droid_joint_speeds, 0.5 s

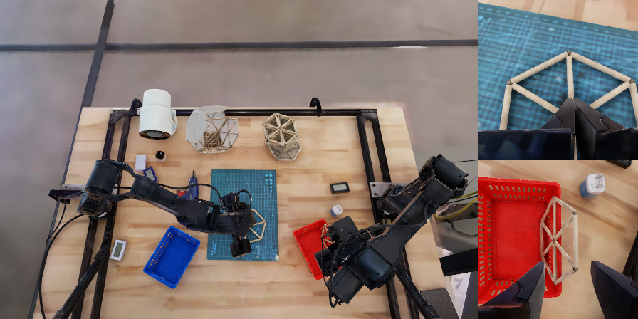R joints 46 97 79 -88 13 112, -142 -268 151, 35 -3 -93, 38 -91 17, 34. L joints -12 119 65 0 -16 -20, -54 -14 17, 15 -61 -77, -97 -23 0, 0. Camera -305 15 1054, 42 0 -91, -1 -100 0

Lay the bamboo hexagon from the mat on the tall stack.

[0.00, 0.00, 0.00, 0.00, 0.00, 0.00, 0.56, -0.06, -0.20, -0.20, 0.00, -0.04, -0.05, 0.72]
